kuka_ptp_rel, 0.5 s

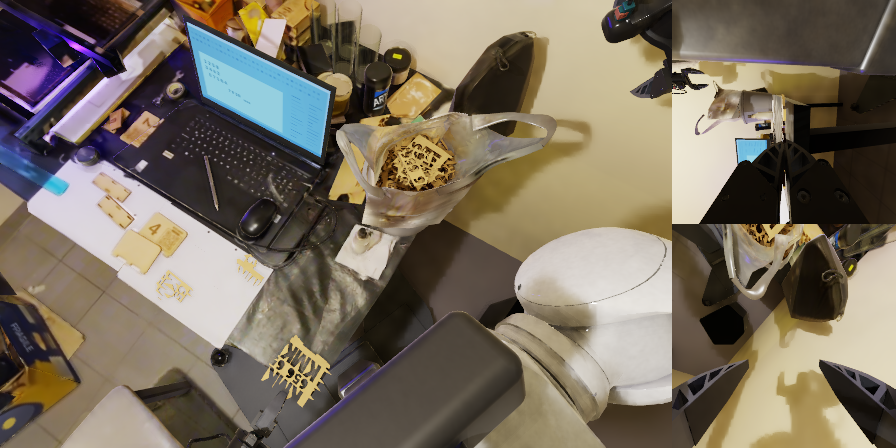R joints -65 73 47 -117 45 3 63, 183 -532 442, 7 -30 -95, 90 -39 19, 89. L joints 79 -26 11 -82 66 7 64, 106 143 17, 35 -92 -18, -6 16 -98, 3. Camera 113 7 848, 26 -19 -95, -59 -81 0

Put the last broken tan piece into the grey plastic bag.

R: GRIP(89.8)
L: PTP_REL {A1 -6.73, A2 14.54, A3 -2.31, A4 -24.28, A5 1.18, A6 -4.03, A7 -13.85}
L: GRIP(0.0)
